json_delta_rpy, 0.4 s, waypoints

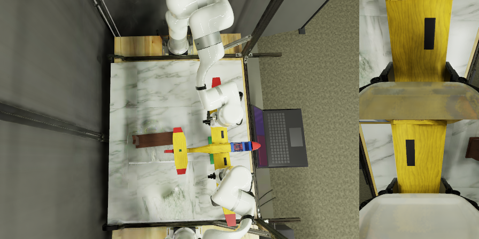R -177 -37 197, 1 -5 -100, 100 4 1, 76. L -187 208 191, 1 3 -100, -100 -4 -1, 76. Camera 16 134 1284, -1 -17 -98, -100 3 0

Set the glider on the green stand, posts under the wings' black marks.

{"right": {"position": {"x": -3.5, "y": 0.2, "z": -13.9}, "rotation": {"roll": 0.6, "pitch": 0.8, "yaw": 1.2}, "grip": 0.40}, "left": {"position": {"x": -2.2, "y": 0.5, "z": -15.7}, "rotation": {"roll": 0.2, "pitch": 0.5, "yaw": 0.9}, "grip": 0.39}}
